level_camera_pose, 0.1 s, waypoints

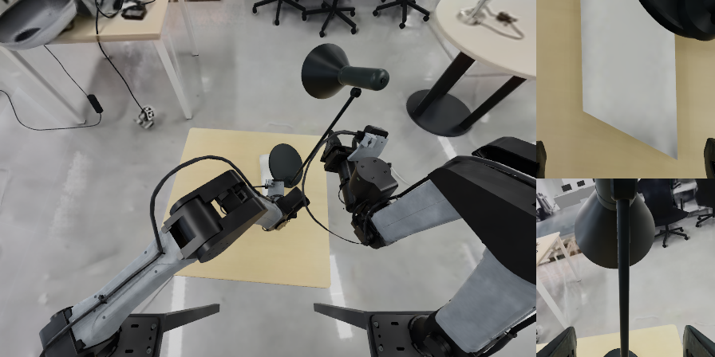R 189 460 345, 1 13 99, 97 25 -4, 65. L 22 775 282, -4 86 51, 100 1 5, 98. Camera 854, 0 89 45, 100 0 0
R547615336501513599597525496065 L505694320496586551600501505098

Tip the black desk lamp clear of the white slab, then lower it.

R548615336500512599597526496064 L506694321496586551600501506098
